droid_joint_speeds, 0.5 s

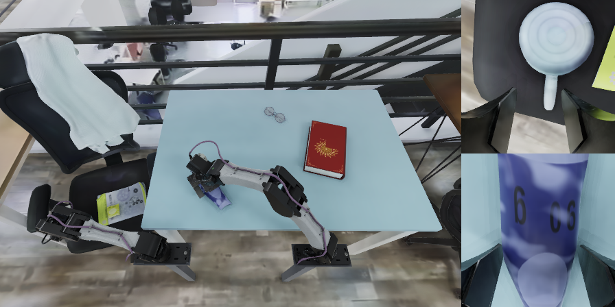R joints 60 132 105 -38 12 21, 272 135 18, 38 25 -89, 59 -81 2, 87. L joints 77 172 114 -10 21 43, 149 807 -260, 43 26 -87, 51 -86 -1, 53. Camera -181 30 974, 55 1 -84, 1 -100 -1

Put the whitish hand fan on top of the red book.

[0.00, -0.01, -0.02, 0.02, 0.00, 0.00, 0.00, 0.00, 0.00, 0.00, 0.00, 0.00, 0.00, 0.40]
